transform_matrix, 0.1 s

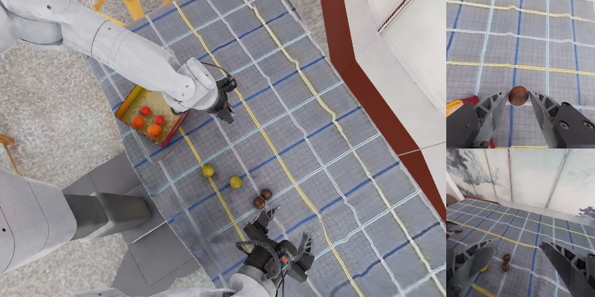R 465 -296 246, 80 24 -56, 28 -96 0, 79. L 514 58 80, 36 -4 -93, 6 -100 7, 37. Camera 360 -189 878, 10 17 -98, 86 -51 0
right matrix: 0.537 0.282 0.795 0.465 0.155 -0.959 0.236 -0.296 0.830 -0.003 -0.558 0.246; gripper: 0.079
left matrix: 0.931 0.060 0.359 0.514 0.081 -0.996 -0.044 0.058 0.355 0.070 -0.932 0.080; gripper: 0.037

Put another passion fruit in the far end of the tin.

left matrix: 0.934 0.106 0.341 0.505 0.122 -0.992 -0.025 0.080 0.336 0.065 -0.940 0.093; gripper: 0.033
